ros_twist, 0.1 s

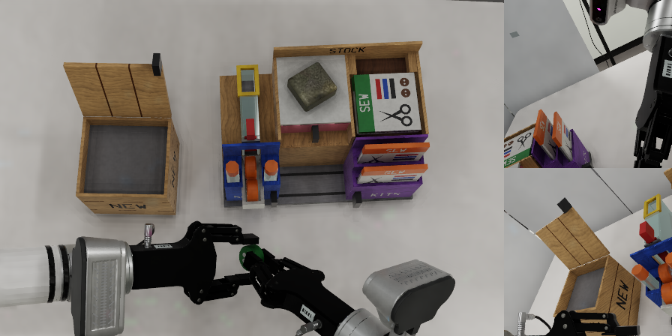R 276 6 142, 55 68 -48, 29 -69 -66, 14. L 277 25 142, 17 -90 -41, -90 3 -44, 41. Camera 165 10 905, 28 1 -96, 5 -100 0

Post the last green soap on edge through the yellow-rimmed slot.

right_twist: {linear: {x: -0.015, y: -0.018, z: 0.009}, angular: {x: 0.00, y: 0.00, z: 0.00}}
right_gripper: {position: 0.000}
left_twist: {linear: {x: -0.046, y: 0.111, z: 0.064}, angular: {x: 0.07, y: 0.17, z: 0.00}}
left_gripper: {position: 0.042}
